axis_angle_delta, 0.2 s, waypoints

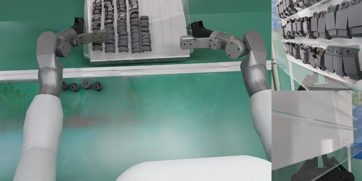R 639 -161 77, 65 48 -59, 66 2 75, 11. L 675 238 75, 73 -24 -64, -67 -2 -75, 13. Camera 126 60 890, 31 -1 -95, -3 -100 0

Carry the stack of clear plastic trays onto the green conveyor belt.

right position: 1.5 2.8 1.0; rotation: 0.61 -0.48 0.63 4.1; gripper: 1.3
left position: 1.6 -4.2 0.0; rotation: -0.51 -0.24 -0.83 4.8; gripper: 1.3
